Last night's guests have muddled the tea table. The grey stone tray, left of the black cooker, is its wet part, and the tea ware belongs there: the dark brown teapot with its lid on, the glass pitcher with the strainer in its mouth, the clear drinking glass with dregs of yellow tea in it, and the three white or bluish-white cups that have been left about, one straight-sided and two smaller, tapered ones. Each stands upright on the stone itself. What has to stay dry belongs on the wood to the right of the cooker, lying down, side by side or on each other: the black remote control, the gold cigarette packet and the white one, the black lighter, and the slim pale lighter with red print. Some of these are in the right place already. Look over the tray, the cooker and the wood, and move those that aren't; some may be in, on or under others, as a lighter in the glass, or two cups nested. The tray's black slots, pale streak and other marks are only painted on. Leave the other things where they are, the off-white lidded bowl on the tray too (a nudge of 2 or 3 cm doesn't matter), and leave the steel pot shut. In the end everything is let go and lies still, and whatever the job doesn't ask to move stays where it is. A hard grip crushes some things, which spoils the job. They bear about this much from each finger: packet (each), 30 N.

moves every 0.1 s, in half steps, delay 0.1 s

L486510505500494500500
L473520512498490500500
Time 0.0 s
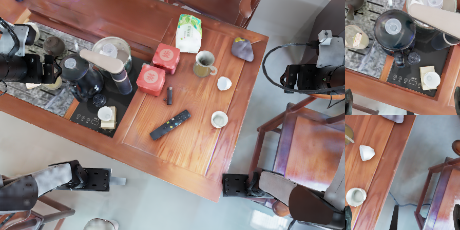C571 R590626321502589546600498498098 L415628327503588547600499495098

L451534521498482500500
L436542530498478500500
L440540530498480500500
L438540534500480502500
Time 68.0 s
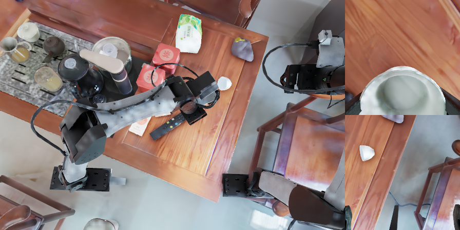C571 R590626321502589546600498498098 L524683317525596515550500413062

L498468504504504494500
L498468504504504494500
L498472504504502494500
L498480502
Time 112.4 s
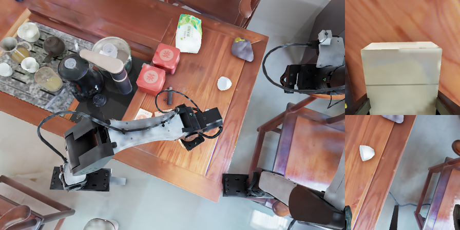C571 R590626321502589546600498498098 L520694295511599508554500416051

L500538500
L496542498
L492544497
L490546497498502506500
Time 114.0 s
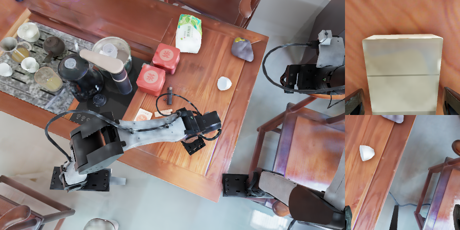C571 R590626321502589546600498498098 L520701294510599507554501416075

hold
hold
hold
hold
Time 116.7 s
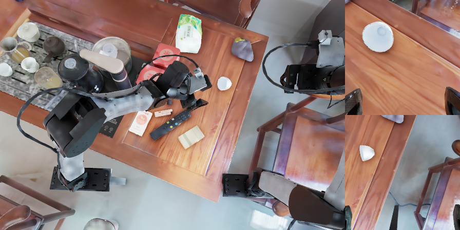C571 R590626321502589546600498498098 L534683335579559519527495404080

L564438564521518456500
L558438560519514461500
L545456549516510471500
L539466540513508479500
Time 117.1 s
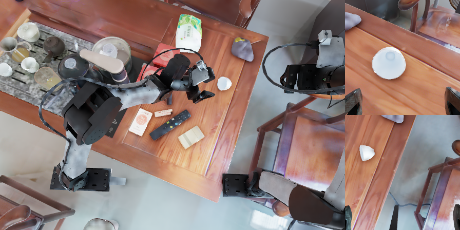C571 R590626321502589546600498498098 L542683343587546517521496402080

L536468536511506483500
L526466528509504485500
L522470523509502487500
L519474521507502487500
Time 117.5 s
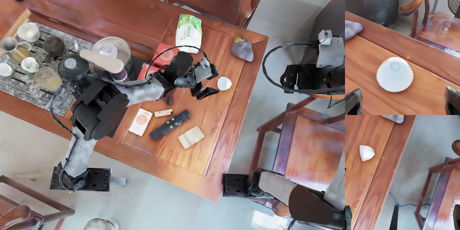C571 R590626321502589546600498498098 L546683346589543516519497402080

L522478523507502487500
L521478521507502487500
L521478517507502489500
L523476516507502489500
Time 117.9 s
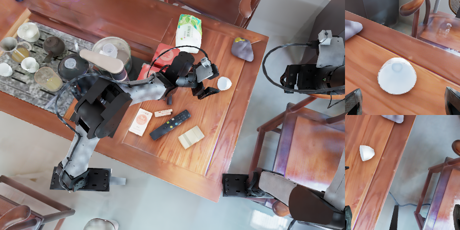C571 R590626321502589546600498498098 L547685348589542516519497402080

L523474514507502487500
L517472515507502489500
L513472513507502489500
L513468513507502489500
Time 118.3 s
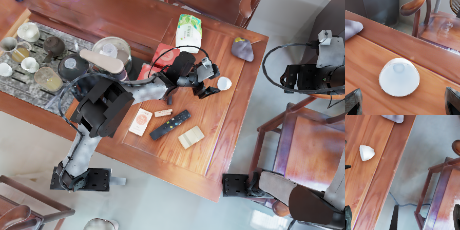C571 R590626321502589546600498498098 L548686348589542516519497402080

L513468513507502489500
L513468511507502489500
L511472509505502490500
L506482506504502494500
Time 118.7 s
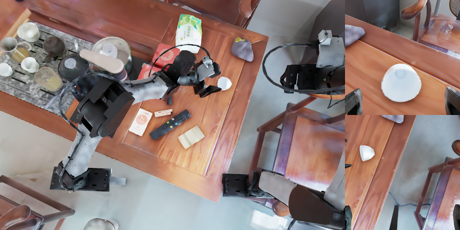C571 R590626321502589546600498498098 L549684349590540516518498402080

L504490502
hold
hold
hold
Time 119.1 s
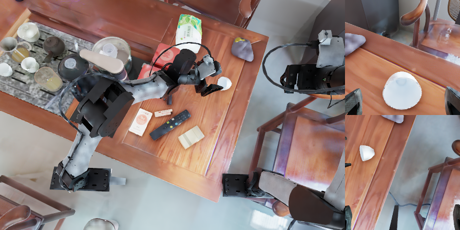C571 R590626321502589546600498498098 L550682350592537516517500401080

hold
L508514503498496500500
L518528505500492500500
L535548510500492500500
L547562513500492502500
L541544509
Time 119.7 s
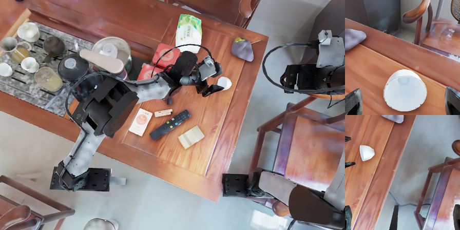C571 R590626321502589546600498498098 L553687351591537517519499402080

L535536508
L531526512
L529520516504496498500
L525524510
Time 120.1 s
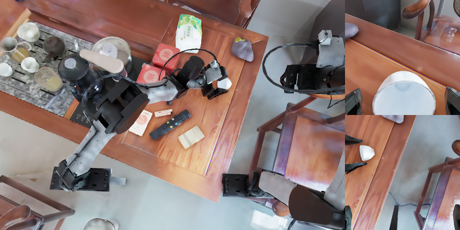C571 R590626321502589546600498498098 L559694352591537517519498402080

L516522503
L512514503
L508504501502496500495
L506498504502496500495
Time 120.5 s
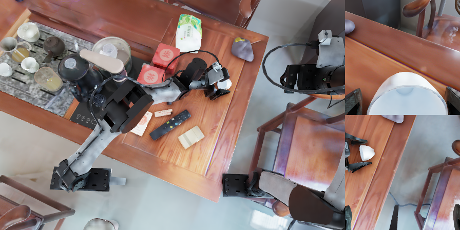C571 R590626321502589546600498498098 L561698353591537517519498402079

L504498502502496502494
L504500502502496502494
L502502502502496502494
L502502500502496502494
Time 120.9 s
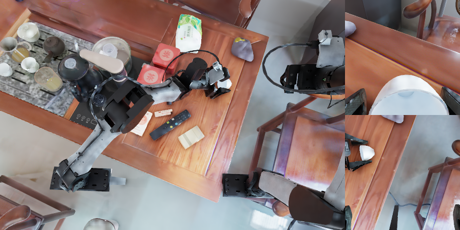C571 R590626321502589546600498498098 L562697353591537518520499402071

L502502500500498502494
L500502500500498502494
L500502502500498500494
L498502502500500500494
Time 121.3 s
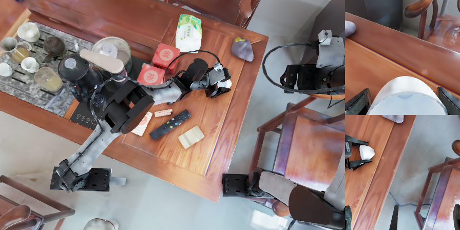C571 R590626321502589546600498498098 L562698353591537519521499402062

L498500500500500500494
L500500500500500500494
L500500500500500500494
L500500500500500500494
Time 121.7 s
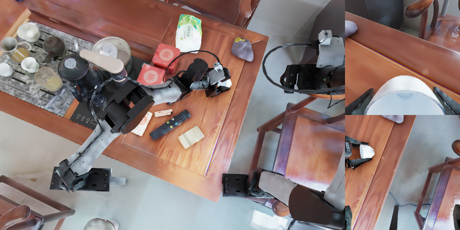C571 R590626321502589546600498498098 L562698353591537519521499402054

L500500500500500500494
L500500500500500500494
L500500500500500500495
L500500500500500500507
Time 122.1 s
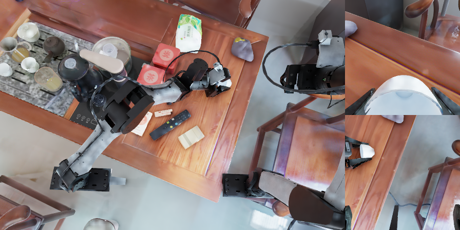C571 R590626321502589546600498498098 L562698353591537519521499402052

L502488502
L502476502
L498456502
L494434500500500502500
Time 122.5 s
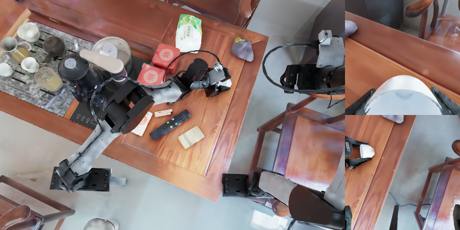C571 R590626321502589546600498498098 L562698353591538519521499402052

L470422494498500504500
L445408488500498506500
L451412487
L443416488504500502500
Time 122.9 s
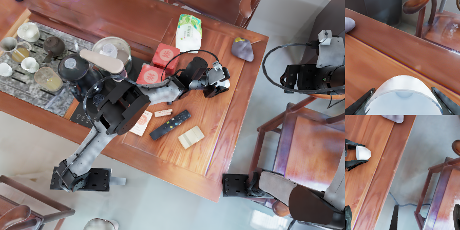C571 R590626321502589546600498498098 L558694350589542518521497402052

L431428491504498502500
L431450491
L427444489504500506500
L427436485506502506500
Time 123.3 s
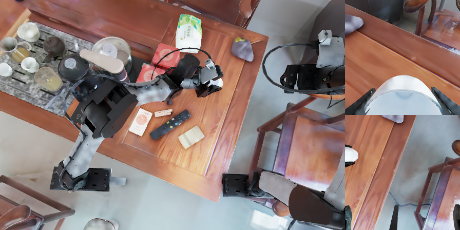C571 R590626321502589546600498498098 L550688348587545520524496403052

L437440480504502504500
L432436478504502504500
L426440477504502506500
L432454476502504506500
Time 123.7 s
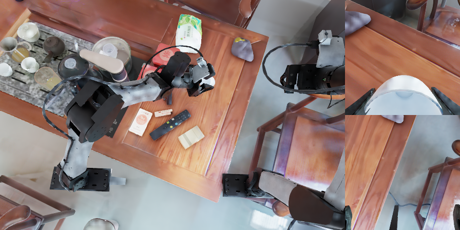C571 R590626321502589546600498498098 L540683346585548521525498403052

L426454477503502508500
L424454477501502508500
L430462473501504508500
L436460476501504508500
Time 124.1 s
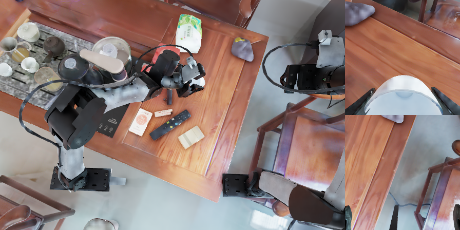C571 R590626321502589546600498498098 L530679344583552522527498404052

L442466476501504508500
L444472472499504508500
L448474473499504508500
L456476479500504506500
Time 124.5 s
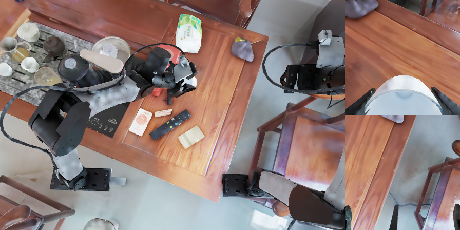C571 R590626321502589546600498498098 L522676342580556523528499404052

L463478480
L467480480500504504500
L467480480
L469476482
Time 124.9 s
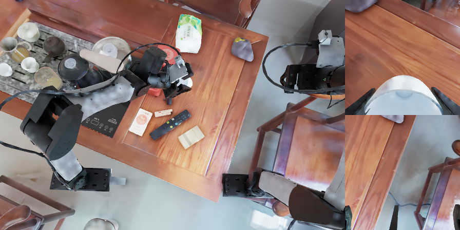C571 R590626321502589546600498498098 L518675341578558522528499404052

L469476482500504502500
L469476482
L477478484
L481480483
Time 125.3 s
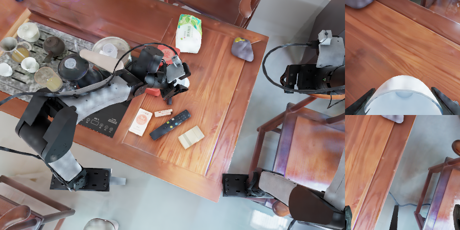C571 R590626321502589546600498498098 L516674341577560522529499404052

L485482485
L487482485
L487480485
L487480485
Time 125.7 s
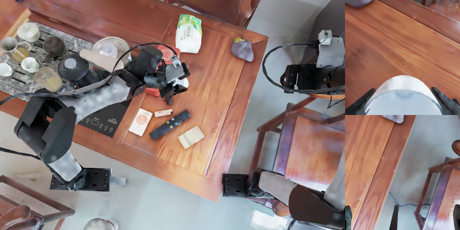C571 R590626321502589546600498498098 L515674340577560522528499404052

L489482489
L495488492
L498498496
L500506496
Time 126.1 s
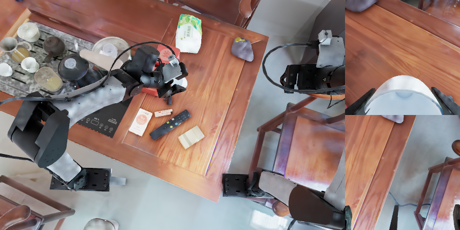C571 R590626321502589546600498498098 L514671339578559521527500404052

L500504498
hold
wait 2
L482496497498498504500
L463492492499496508500
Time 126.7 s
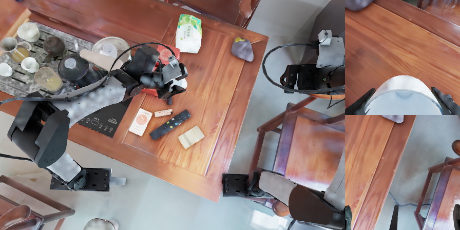C571 R590626321502589546600498498098 L513671339578559521526499404052

L437484486497496514500
L421476481497494518500
L421480481495494518500
L416490478493494522500
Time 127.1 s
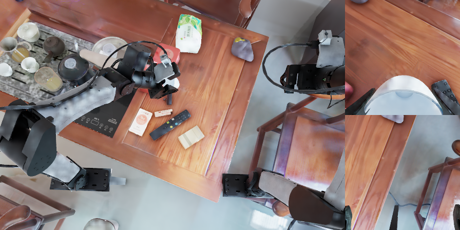C571 R590626321502589546600498498098 L505667337575563522528500404052

L412500474490494527500
L408504472488492529500
L404500472488492529500
L402496474488490529500
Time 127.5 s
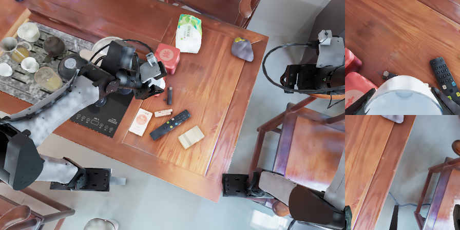C571 R590626321502589546600498498098 L492664334568570522532499405052

L404492474490490529500
L404486478490488529500
L406480480490488529500
L407476484490488529500
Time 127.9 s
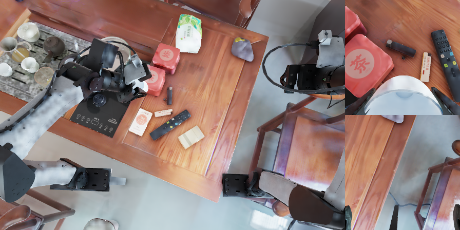C571 R590626321502589546600498498098 L478662330558578522537498407052

L405480484490486529500
L403482484488484529500
L403484484488482527500
L401484491486478527500
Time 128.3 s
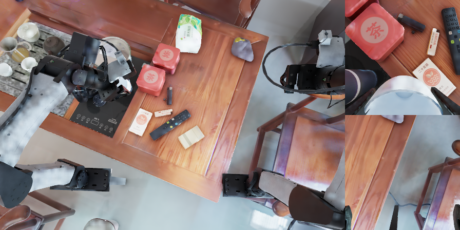C571 R590626321502589546600498498098 L464659329547585523545499411052

L402486497486476525500
L402486499486476525500
L402492503484474523500
L402500507482472523500
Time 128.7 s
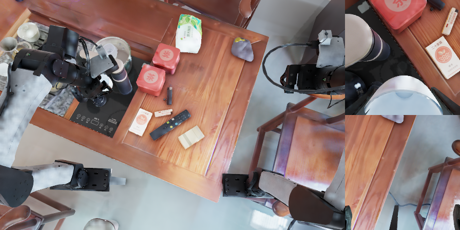C571 R590626321502589546600498498098 L449656330536590525557500418052

L404508508479472521500
L404512508479472519500
L404512506479472517500
L406510508481472517500
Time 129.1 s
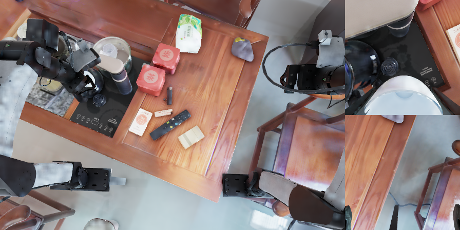C571 R590626321502589546600498498098 L434655332525594523570500428052

L406510508481472515500
L406512506481472513500
L406514504481472513500
L406514504483472511500
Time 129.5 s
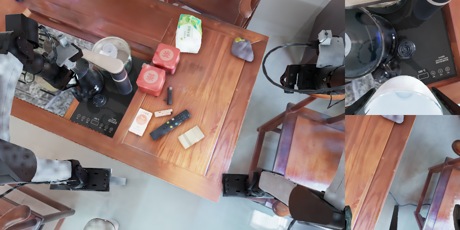C571 R590626321502589546600498498098 L419656335516596521580500441052

L406516504483472511500
L406516506483474509500
L408518506482474507500
L408522506482476507500
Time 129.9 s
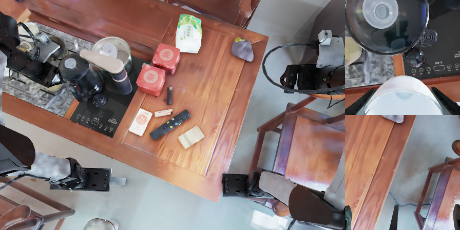C571 R590626321502589546600498498098 L405658337510598519589500454052

L412522506482476507500
L410526508484478505500
L410528508484478505500
L412530508484478503500
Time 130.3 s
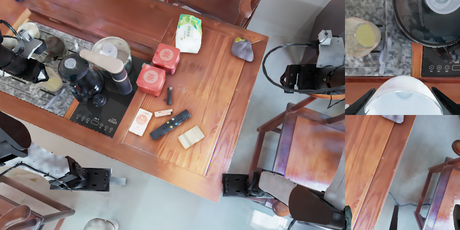C571 R590626321502589546600498498098 L390661340506599516594500466052

L414534510486480503500
L417536512488480501500
L419540511490482501500
L419544517492482501500
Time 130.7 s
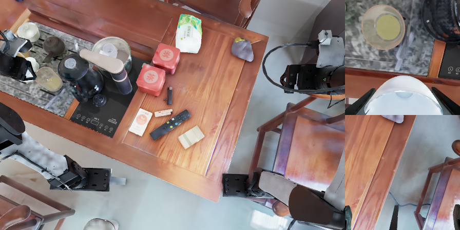C571 R590626321502589546600498498098 L377665342504599514597500477052

L421550521492484501500
L424552525494486502500
L428558529494488502500
L430564529494488502500
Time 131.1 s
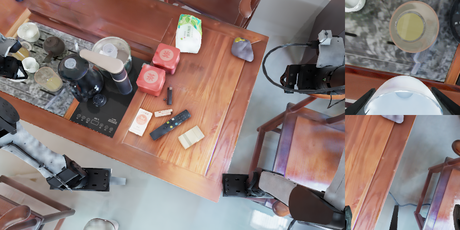C571 R590626321502589546600498498098 L365671346503599513599499485052

L432566533494490502500
L434572532494490502500
L438576532494492502500
L442576530494492500500
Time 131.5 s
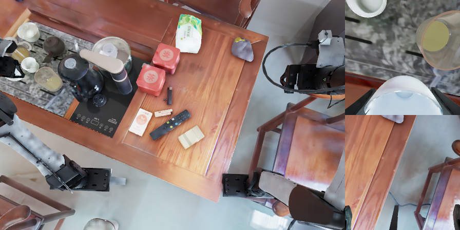C571 R590626321502589546600498498098 L356680351503599513599499489052

L448580530494494500500
L452586527494494500500
L469566516494494500500
L477560512494496500500
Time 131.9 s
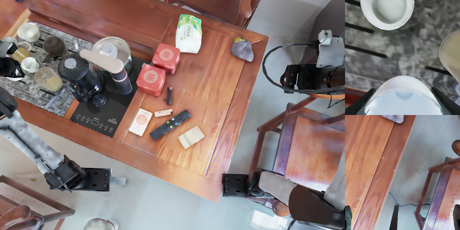C571 R590626321502589546600498498098 L348691356502599513600499491052

L479556509494496500500
L479554509494496502500
L482560505494496500500
L490556497492496501500
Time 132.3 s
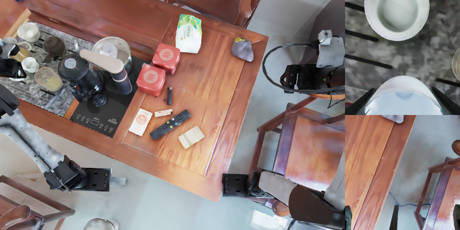C571 R590626321502589546600498498098 L346697359502599514600499491052

L492550495492496501500
L495548490492496499500
L497552486490496499500
L501556484490496497500
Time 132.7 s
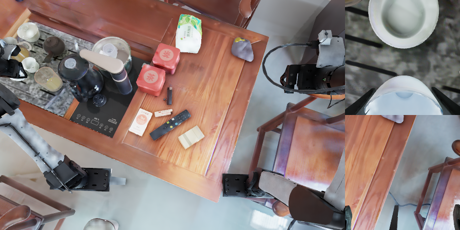C571 R590626321502589546600498498098 L345699360501599516600501491052

L501556484490496497500
L499552484490496497500
L499548486490496497500
L499548486490496497500
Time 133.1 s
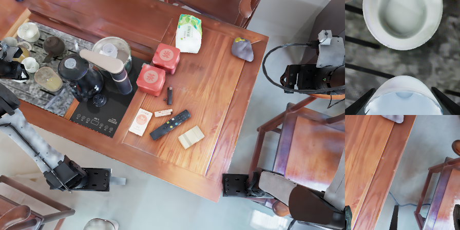C571 R590626321502589546600498498098 L345702360501599516600501491052

L501550484488496497500
L503552482488496497500
L503552482488496497500
L503550482488496497500
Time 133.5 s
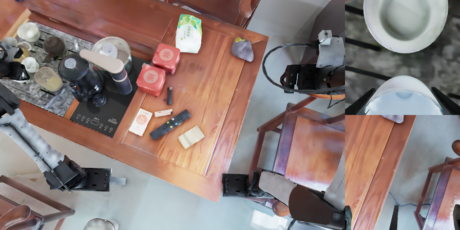C571 R590626321502589546600498498098 L345703361500599516600501491052

L501546484490496497500
L503544484488496497500
L503544482488496497500
L503542482488496497500
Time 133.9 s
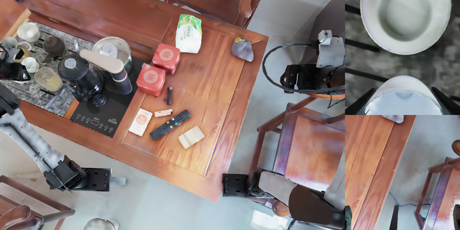C571 R590626321502589546600498498098 L345704361500599516600501491052

L503540482488496497500
L503538482488496497536
L503538482488496497536
L503534484490496497521
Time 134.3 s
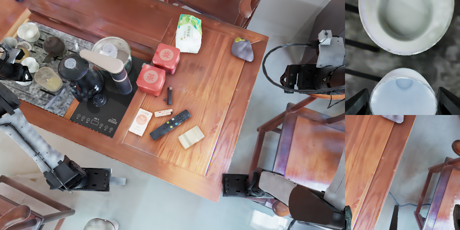C571 R590626321502589546600498498098 L344706360500599515600501491076

L503524486492496497500
L503510492
L502500496
hold
